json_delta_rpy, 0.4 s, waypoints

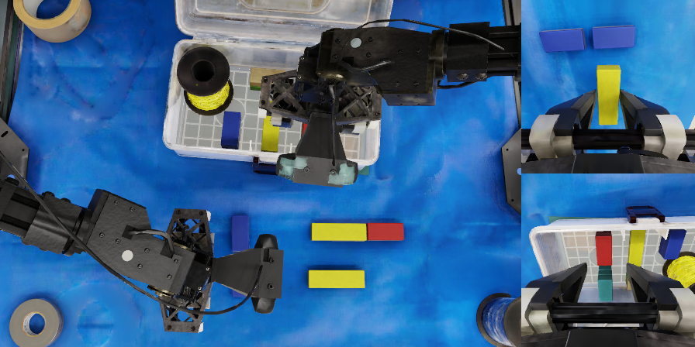R 64 -66 111, 1 2 -100, 10 99 2, 51. L -143 103 62, 0 1 -100, -100 5 0, 26. Camera -159 6 787, 21 0 -98, 0 -100 0

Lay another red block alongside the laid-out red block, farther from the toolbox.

{"right": {"position": {"x": 1.0, "y": -3.8, "z": -20.2}, "rotation": {"roll": -1.5, "pitch": 0.5, "yaw": -0.1}}, "left": {"position": {"x": -2.6, "y": 2.5, "z": -16.6}, "rotation": {"roll": 0.1, "pitch": -0.5, "yaw": 2.5}, "grip": 0.22}}
